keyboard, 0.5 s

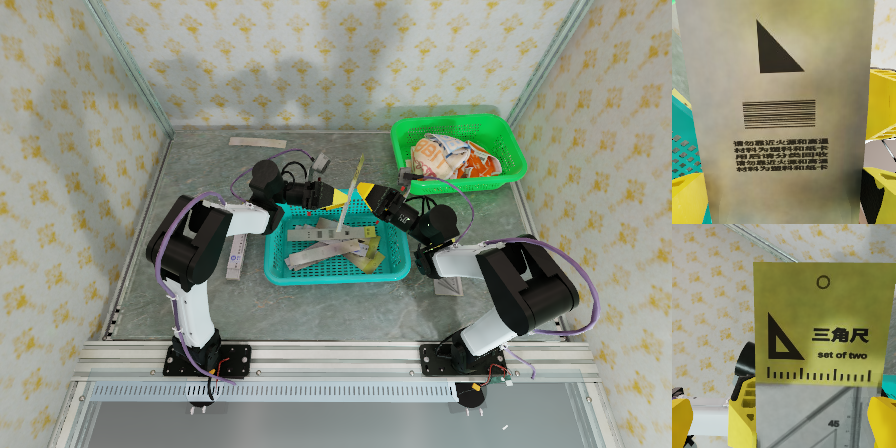R 63 615 440, -83 -23 51, 8 85 52, 93. L 21 647 436, 99 -4 -16, -12 -86 -49, 73. Camera 855, 0 87 50, 100 0 0

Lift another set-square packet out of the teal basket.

R> a9 r2 w6 x1 L> f1 w1 x6
